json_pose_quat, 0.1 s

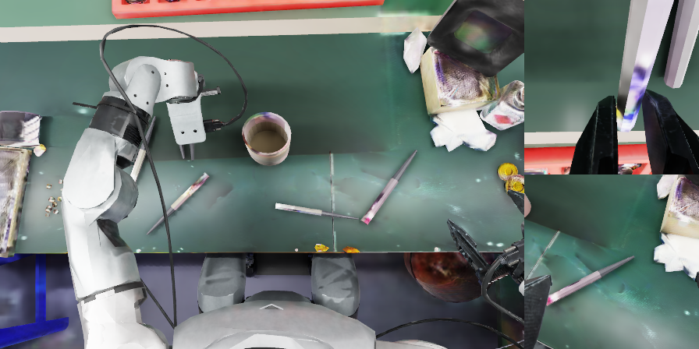R 164 -276 192, 74 32 -59, 40 -92 0, 82. L 387 146 50, 28 11 -95, -13 99 8, 12. Camera 156 -9 701, 12 4 -99, -1 -100 -4
{"right": {"position": [0.164, -0.276, 0.192], "rotation": [0.094, -0.872, -0.180, -0.444], "gripper": 0.082}, "left": {"position": [0.387, 0.146, 0.050], "rotation": [0.145, -0.060, 0.986, 0.049], "gripper": 0.012}}

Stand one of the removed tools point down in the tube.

{"left": {"position": [0.389, 0.140, 0.056], "rotation": [0.148, -0.061, 0.986, 0.038], "gripper": 0.000}}
